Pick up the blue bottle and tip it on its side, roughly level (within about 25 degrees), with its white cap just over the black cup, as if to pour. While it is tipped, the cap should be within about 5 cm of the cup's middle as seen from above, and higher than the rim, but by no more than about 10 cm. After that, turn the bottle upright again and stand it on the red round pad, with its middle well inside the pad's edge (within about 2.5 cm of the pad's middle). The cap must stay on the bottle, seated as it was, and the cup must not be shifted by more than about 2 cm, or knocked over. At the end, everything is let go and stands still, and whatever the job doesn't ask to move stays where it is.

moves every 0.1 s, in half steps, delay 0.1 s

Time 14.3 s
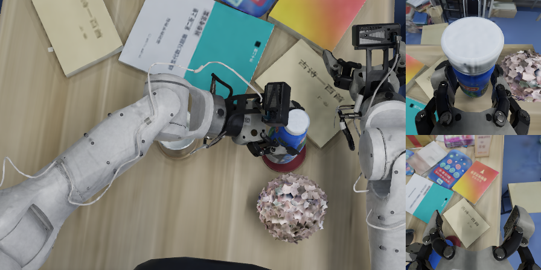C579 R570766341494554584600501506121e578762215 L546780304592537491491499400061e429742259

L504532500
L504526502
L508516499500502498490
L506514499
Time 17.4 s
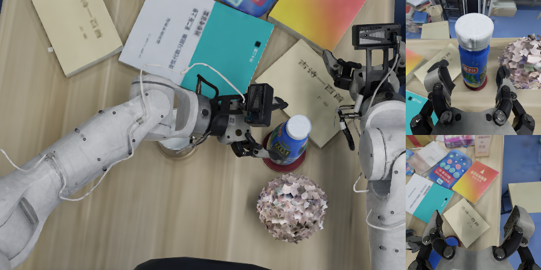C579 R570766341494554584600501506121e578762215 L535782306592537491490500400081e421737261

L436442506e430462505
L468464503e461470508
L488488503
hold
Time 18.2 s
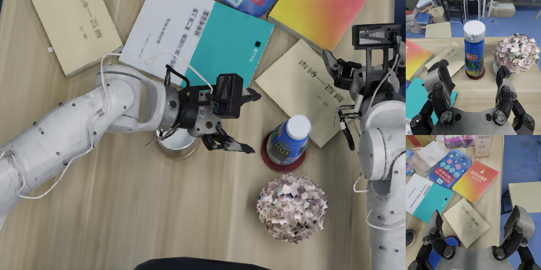C579 R570766341494554584600501506121e578762215 L527775307592537491490500400081e411732262

hold
hold
hold
hold
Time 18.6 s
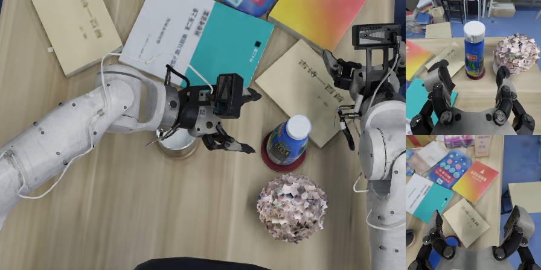C579 R570766341494554584600501506121e578762215 L527775307593537491490500400081e411732262

hold
hold
hold
hold
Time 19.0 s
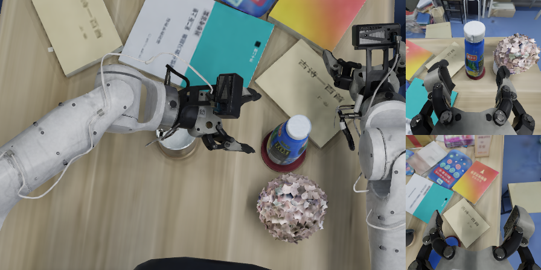C579 R570766341494554584600501506121e578762215 L527775307593537491490500400081e411732262

done
